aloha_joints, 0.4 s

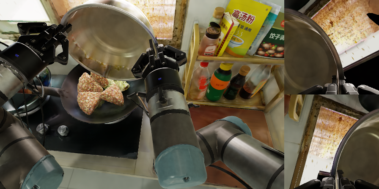R joints 122 -92 128 -216 -109 -15, 444 29 473, 97 23 0, -23 94 -26, 8. L joints 59 -122 140 -198 -78 33, 450 257 511, 95 -32 -1, 28 79 54, 8. Camera 86 -6 762, 56 12 -82, 14 -99 -6
[1.035, -2.122, 2.450, -3.449, -1.361, 0.574, 0.09, 2.128, -1.612, 2.239, -3.774, -1.895, -0.260, 0.09]

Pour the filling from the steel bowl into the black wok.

[0.949, -2.194, 2.277, -2.922, -1.316, 0.411, 0.00, 2.033, -1.858, 2.213, -3.216, -1.794, -0.118, 0.00]
